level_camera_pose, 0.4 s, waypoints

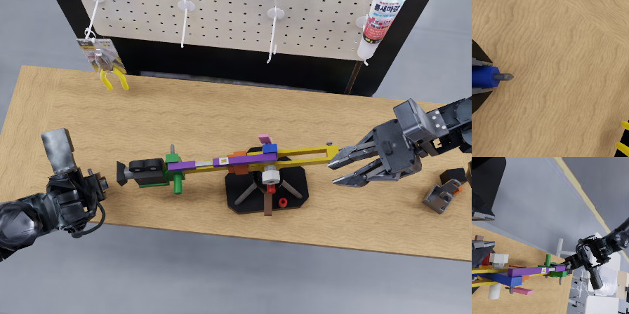R 175 747 262, -81 55 -19, -23 1 97, 23. L -304 974 310, -7 91 42, 95 -7 31, 22. Camera 1164, 0 93 36, 100 0 0
R544687315419555481477501597023 L424744328493591542595493531022

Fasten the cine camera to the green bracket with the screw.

R544687315419555481477501597024 L437745318490565575597491521000
